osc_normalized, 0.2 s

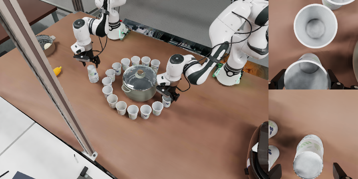R 521 -345 142, -1 -1 -100, 35 -94 0, 89. L 451 238 94, 1 0 -100, -17 -98 -1, 72. Camera 1142 422 1090, -51 -33 -80, -53 85 -1

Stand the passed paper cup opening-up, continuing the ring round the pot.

[0.001, 0.003, -0.030, 0.000, 0.000, 0.000, -1.00, 0.002, 0.000, -0.040, 0.000, 0.000, 0.000, 0.29]
